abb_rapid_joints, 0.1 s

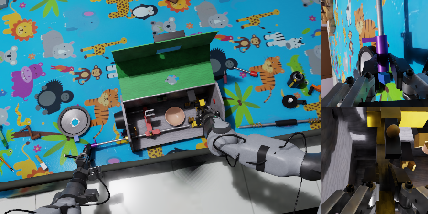R joints -22 51 -51 87 -94 7 -47, 563 -156 309, 70 4 -71, -4 100 1, 16. L joints 20 -35 81 -78 -4 8 -39, 485 298 274, 85 -21 -48, -50 -3 -87, 16. Camera 105 84 1605, 35 -6 -93, -17 -99 0
T_ROB_R: MoveAbsJ [-22.0,51.0,-51.3,86.8,-94.0,6.5,-47.0], vmax, fine, tool0;
T_ROB_R: g_MoveTo 16.0;
T_ROB_L: MoveAbsJ [20.5,-35.3,80.7,-77.7,-3.8,8.4,-38.6], vmax, fine, tool0;
T_ROB_L: g_MoveTo 15.8;

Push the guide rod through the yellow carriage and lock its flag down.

T_ROB_R: g_MoveTo 0.0;
T_ROB_L: MoveAbsJ [20.5,-35.6,80.6,-78.4,-3.9,9.2,-38.6], vmax, fine, tool0;
T_ROB_L: g_MoveTo 0.0;
